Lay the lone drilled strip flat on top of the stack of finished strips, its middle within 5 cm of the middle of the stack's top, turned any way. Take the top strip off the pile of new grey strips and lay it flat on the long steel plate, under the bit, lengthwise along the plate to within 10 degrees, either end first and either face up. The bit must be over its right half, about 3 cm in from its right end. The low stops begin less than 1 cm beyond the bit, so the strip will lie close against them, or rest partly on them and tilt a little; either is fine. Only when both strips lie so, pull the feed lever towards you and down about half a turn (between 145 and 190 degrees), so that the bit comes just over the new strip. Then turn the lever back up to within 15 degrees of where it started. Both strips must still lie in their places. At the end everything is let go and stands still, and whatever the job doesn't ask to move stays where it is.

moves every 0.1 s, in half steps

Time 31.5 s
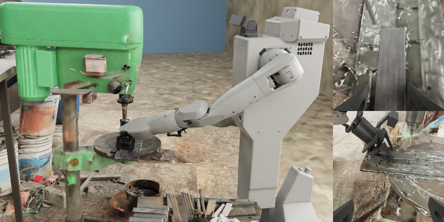C516 R497682757408536488486499599089e655671774 L439709753487574566599513504048e541634677

L507486493
L507470485
L507450457
L511440433
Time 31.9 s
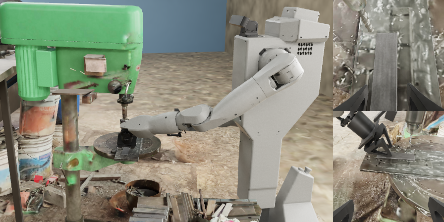C516 R497682757408536488486499599089e655671774 L442702751490574566599512502048e542637666

L531450402e527536352
L541466389e539536352
L537484409e535528386
L546488406e543526388
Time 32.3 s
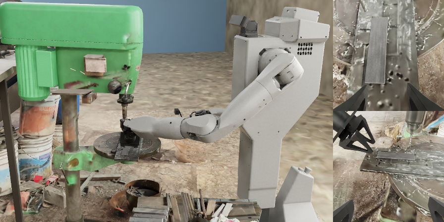C516 R497682757408536488486499599089e655671774 L448697736489574566599512503048e547642645

L532490432
L533486424
L521488449
L532482444
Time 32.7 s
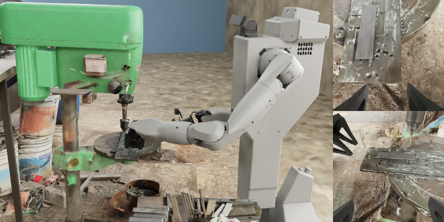C516 R497682757408536488486499599089e655671774 L455694724490574567599511503048e553645631

L531486422
L533486433
L520492440
L509496471
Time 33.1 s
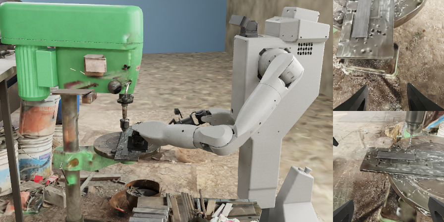C516 R497682757408536488486499599089e655671774 L460693712489575566599512504048e559645620

L505494497
L499492506
L497494504
L497494504
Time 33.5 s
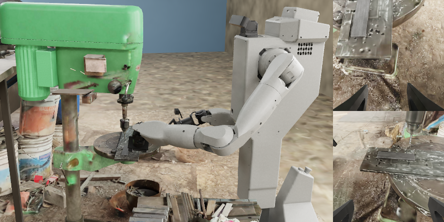C516 R497682757408536488486499599089e655671774 L460693712489574566599512503048e559645620

L498496502
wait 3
R496484510500498502500
R492470521498496502500
R485442540495492505500
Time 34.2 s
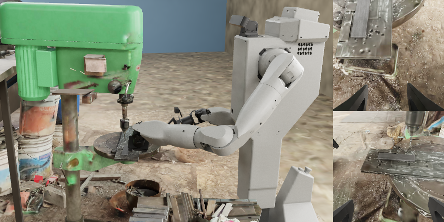C516 R497679759408536485484501599089e654672776 L460693712489574566599511503048e559645620

R479420555497492508500
R472396568496488510500
R468384570494486511500
R467376578494486513500
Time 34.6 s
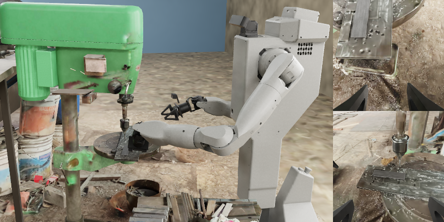C516 R493663771408531477478504597089e648673785 L460693712489574566599511503048e559645620

R467378574494484513500
R468380572494484511500
R467382576494486511500
R466380573494486511500e422486592
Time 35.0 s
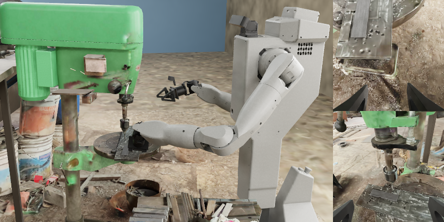C516 R486636788409520465466508594089e633673801 L460693712489574566599511503048e559645620

R466384573494486509500e421476598
R462382573496484510500
R457378576496486512500
R453380565494486511500
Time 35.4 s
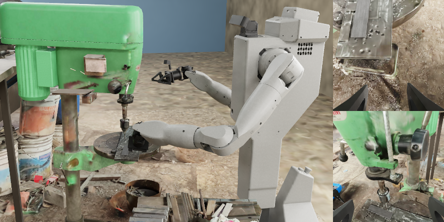C516 R479615802412513455456510589089e617668818 L460693712489574566599511503048e559645620

R451384561494486509500e413444595
R444382558494486511493e415432599
R440378559494486509492e412420601
R428368557494486511489e399414593
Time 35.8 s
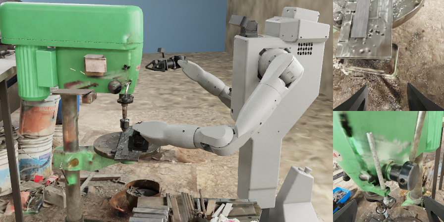C516 R470597811416506447448513584080e602658832 L460693712489574566599511503048e559645620

R422358552494486513494e395406586
R418360545494484513491e394398580
R414366540494484511494e397390572
R422374540494486511491e411394562
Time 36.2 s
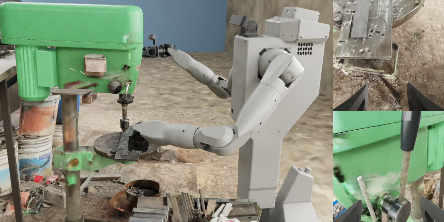C516 R457576818421498438439514578068e586643845 L460693712489574566599511503048e559645620

R431382537494490509495e422398552
R451408528497494508500e447420540
R470436519499496506500
R488472510
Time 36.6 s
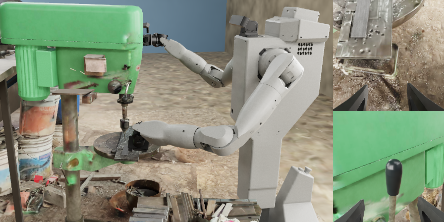C516 R448560823424493435435512575064e576629852 L460693712489574566599511503048e559645620

R494496501
R498506500
hold
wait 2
R489500492
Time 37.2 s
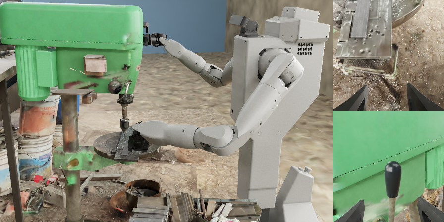C516 R448560823425494435434512575064e575628852 L460693712489574566599511503048e559645620

R477498482
R462492469500500500495
R457482468502500502495
R455474468501500504492e463468502
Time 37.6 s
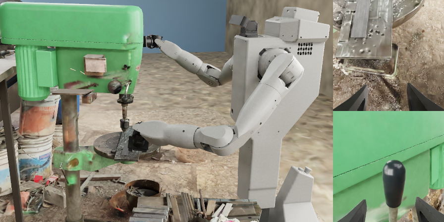C516 R440562816425495434434513574058e570626851 L460693712489574566599511503048e559645620

R454470470499502504493e464468500
R467474480499502504493
R476476486
R489486494500502502492
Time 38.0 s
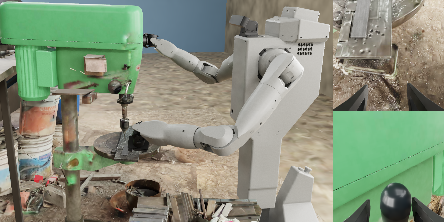C516 R434559811425494434434513574049e565623850 L460693712489574566599511503048e559645620

R494490501500502502492
R500496502500500500492
R500496500500500500492
R500496502500500500492
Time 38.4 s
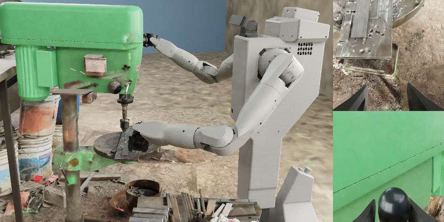C516 R433559811425493434434513574035e564622850 L460693712489574566599511503048e559645620

R500496502500500500492
R502496500500500500492
R502498498500500500492
R500500498500500500492
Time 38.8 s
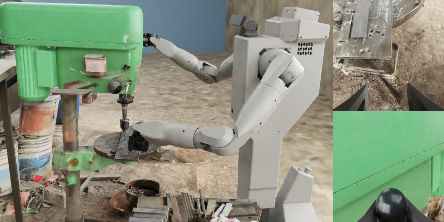C516 R433559812425493435434513574030e564622850 L460693712489574566599511503048e559645620

R500502500500500500495
R500500500500500500495
R500500500500500500506
hold
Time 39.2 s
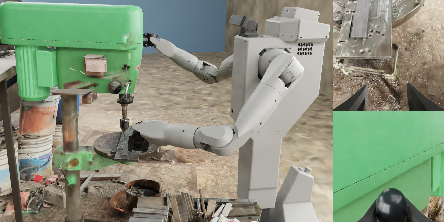C516 R433559812425493435434513574030e565622850 L460693712489574566599511503048e559645620

hold
hold
R512500498503500505500
R527502498507498507500
R548506492514498512500
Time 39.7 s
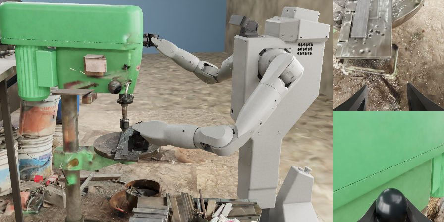C516 R436559811425493434434508574030e567623851 L460693712489574566599511503048e559645620

R560510490517496517500
R562516490519498517500
R552518490516498515500
R554522491516498515500
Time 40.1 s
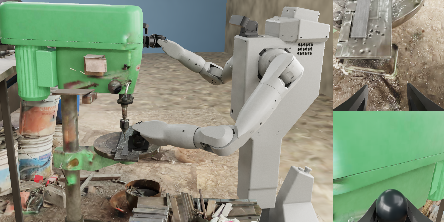C516 R447560810427492432433492574030e576626853 L460693712489574566599511503048e559645620

R544518491512498512500
R552522490513498516500
R542520491512498512500
R555528489515498517500
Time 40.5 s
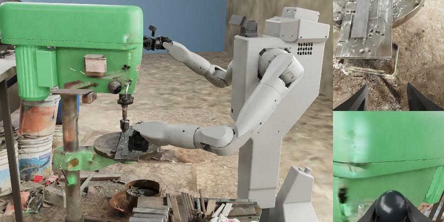C516 R456563809428491432434478572030e584630853 L460693712489574566599511503048e559645620

R540524488513498510500
R553536488517498517500
R565544486525500522500
R573562486530502525500
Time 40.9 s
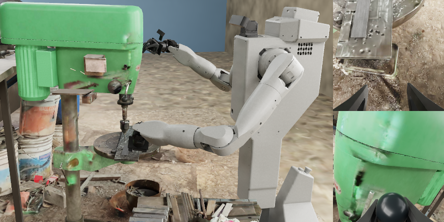C516 R465568808428492431438462569030e592635852 L460693712489574566599511503048e559645620

R569568487526502525500
R559572487529502523500
R553574488528502525500
R544574491531502523500
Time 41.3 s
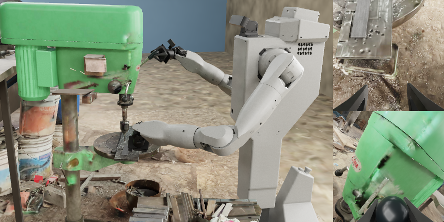C516 R478580806429491430451435558030e607645847 L460693712489574566599511503048e559645620

R539572494529504523500
R533572495531506523500
R529570497531506523500
R523568498529504523500
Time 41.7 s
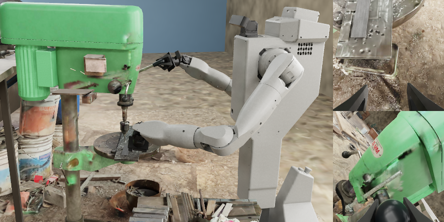C516 R485593804429493430466416543029e617651841 L460693712489574566599511503048e559645620

R518566499528504525500
R514562498528504525500
R512560500528506525500
R508556501528504527500
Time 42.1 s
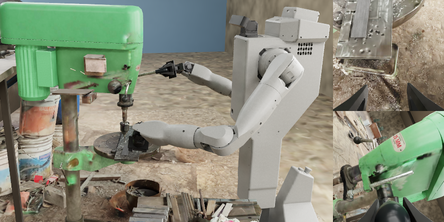C516 R488604803429495430483404523029e623656834 L460693712489574566599511503048e559645620

R508556501528504527500
R504554503528504527500
R501552504528504527500
R497550506526504527500
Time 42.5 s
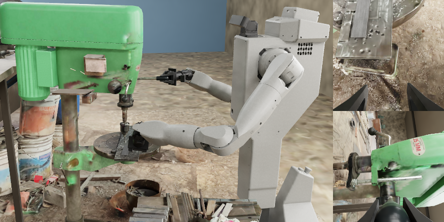C516 R489616803429497430502400502029e625663824 L460693712489574566599511503048e559645620

R495548505526504527500e499528457
R493546505526504527500e517500497
R493550505528502525500
R491552505530500525500
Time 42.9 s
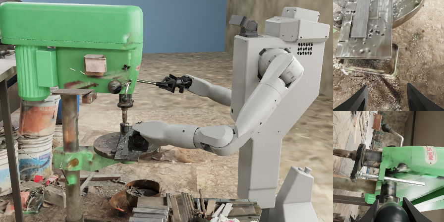C516 R488626803428495431522404484029e627665820 L460693712489574566599511503048e559645620

R489554506530502525500e511488518
R485556508532502526500e509484522
R482556509534502526500
R478558509532502526500
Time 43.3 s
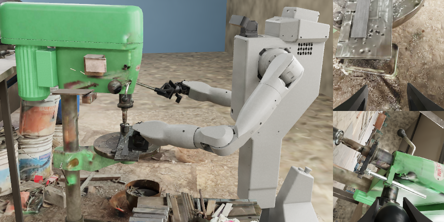C516 R485636803429496430539415464029e628663824 L460693712489574566599511503048e559645620

R474558510530502525500e503452565
R470558511530502525500e495446576
R465562513536500528500e484450570
R459566514536500526500
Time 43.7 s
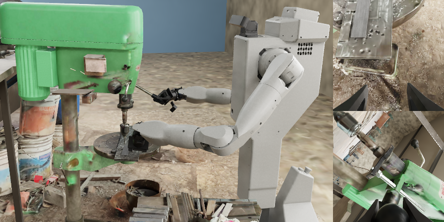C516 R481646804429497430552431450029e627657833 L460693712489574566599511503048e559645620

R455558515533502524500
R447558515530502525500
R440558516532502526500e443482527
R432554519532504526500e434476534
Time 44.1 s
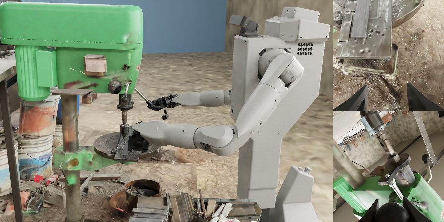C516 R470659805429497430564456437029e617655836 L460693712489574566599511503048e559645620

R428548520532502526500
R425542522530502525500
R421538523526504525500e419472525
R428524520521506520500e428462533
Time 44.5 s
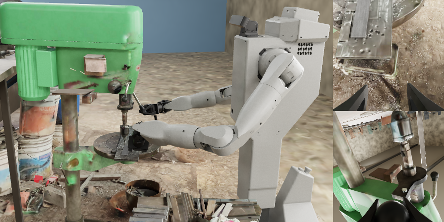C516 R457667806428497430569480430028e603653839 L460693712489574566599511503048e559645620

R436520520522504516500
R452510518518504511500
R465504516509504510500e464472520
R479498515503506507500e480470525
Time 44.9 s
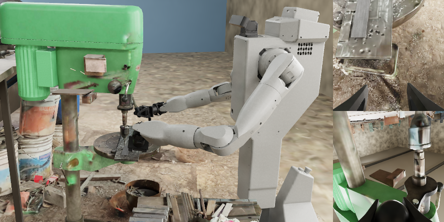C516 R450671807428498431569491428028e595649842 L460693712489574566599511503048e559645620

R490498513
R496494510
R496496510
R496496510
R496496510
R497496508
R497498508
R497498508
R497498508
R497498506
R497498506
R497498506
R497498506
R497498506
R497498506
R497498506
R510494504497500495505
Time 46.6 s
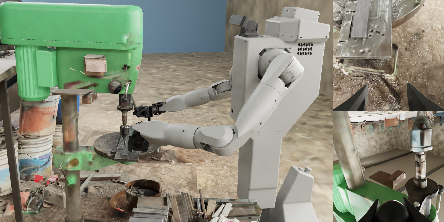C516 R449671807428499431569492428028e595646844 L460693712489574566599511503048e559645620

R520490501493500493500
R539482496486498488500
R552476494483498483500e544458542
R566466491477498478500e555444550
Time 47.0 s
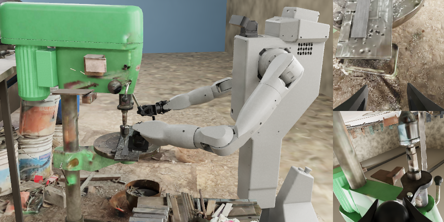C516 R457668806428499431568478430028e601642848 L460693712489574566599511503048e559645620

R573458488476496474500
R578450484470498473500
R580442483466498470500e576458529
R580434483463498467500e579458525
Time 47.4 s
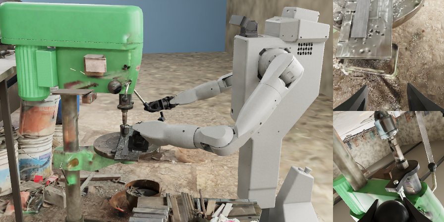C516 R468661805428501430564459434029e611635855 L460693712489574566599511503048e559645620

R582426483459498465500e582462522
R578420484456498462500e583470512
R576416484454498462500e583482502
R567412487453498464500e578496493
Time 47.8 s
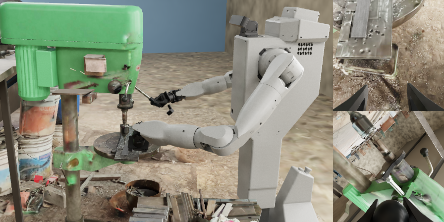C516 R478650804429503430552434445030e622630857 L460693712489574566599511503048e559645620

R559414489453500468500e572510482
R544426491460500473505
R534436489463500476500
R530438491463498476500e533532471
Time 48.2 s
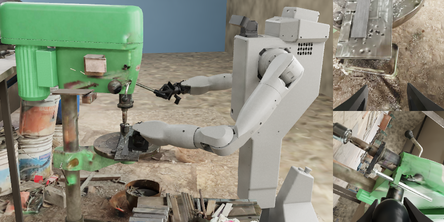C516 R484636804428501431534413463030e631630855 L460693712489574566599511503048e559645620

R526438490463498478500e528538466
R522438491463498478500
R520438491465498476500
R516440490467496476500e509502495
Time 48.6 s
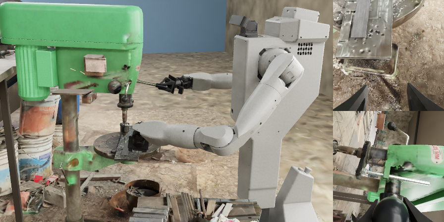C516 R487625804427499432516402485029e635633852 L460693712489574566599511503048e559645620

R514442490467496476500e505504495
R510442487465496478500
R508438489465498478500
R506442491465496476500
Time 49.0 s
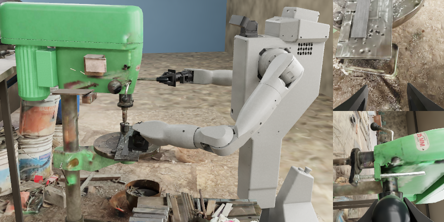C516 R488615805427497432497400507029e635631853 L460693712489574566599511503048e559645620

R504442490467496476500e490506498
R501444492467496476500e486524489
R497436493465498478500
R493436493465496478500
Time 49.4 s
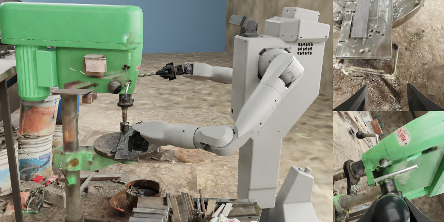C516 R487605805427497432478407528030e632631854 L460693712489574566599511503048e559645620

R493434495467494478500e473504506
R488434496467496478500e465512500
R482428497467496478500
R478428496467496478500
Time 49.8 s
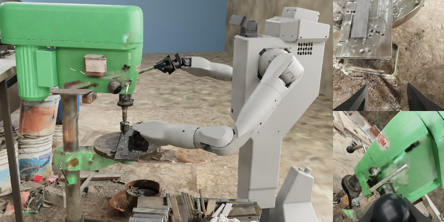C516 R484595805428497431459421546029e626629857 L460693712489574566599511503048e559645620

R474424500469496481500e451486514
R467422501469496481500e445486513
R461422504467498480500
R455422505469498481500
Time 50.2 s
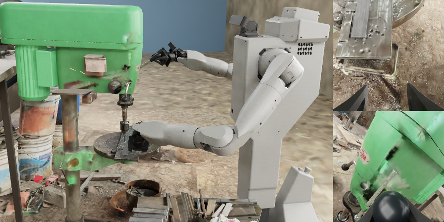C516 R477583806429496430445442559029e616624860 L460693712489574566599511503048e559645620

R448422508469498481500
R440424508469498481500
R433426511471500479500
R425432514471502479500
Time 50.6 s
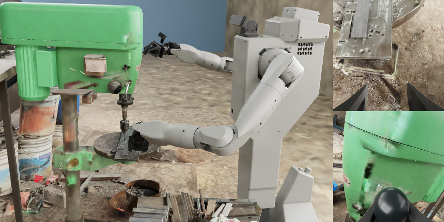C516 R466571807430494429434467568029e603615865 L460693712489574566599511503048e559645620

R418434515471502479500
R410442516471504479500
R412450516475504480500
R439466512486504488500
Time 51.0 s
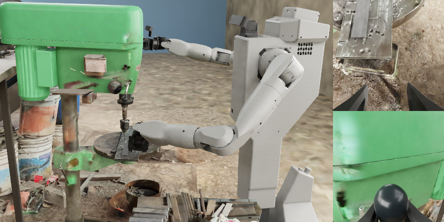C516 R450563809429494430431492572029e591600868 L460693712489574566599511503048e559645620

R441474513487506490500
R458478509490506496500
R449476514487508492500
R457482513491508492500
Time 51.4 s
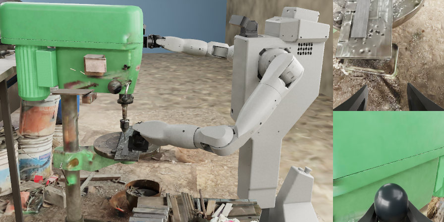C516 R442561810428494431431504572029e585589869 L460693712489574566599511503048e559645620

R447484514489508490500
R443484515487508490500
R447488515489508492500
R459490514494508497500
